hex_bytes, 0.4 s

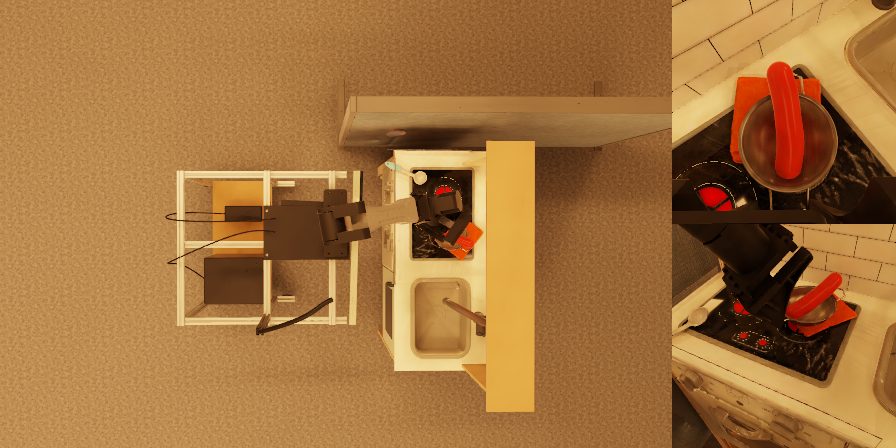R 345 1967 -6, 47 82 -33, -57 0 -82, 48. Camera 2009, 3 100 -1, 100 -3 0

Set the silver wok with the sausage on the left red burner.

7FF8027FF7FC7FA7FA590
